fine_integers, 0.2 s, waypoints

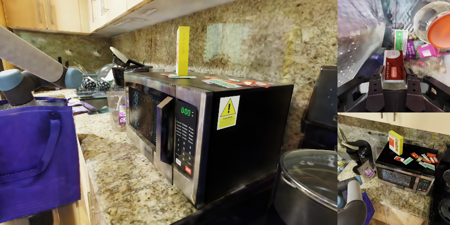R 491 423 -2, 27 15 -95, -93 29 -22, 32. Camera 323 -449 349, 70 66 -28, 69 -72 3
49114,42340,-195,-17016,22588,-690,3197

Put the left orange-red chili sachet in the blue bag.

49048,42660,-6977,-17064,22657,-683,0
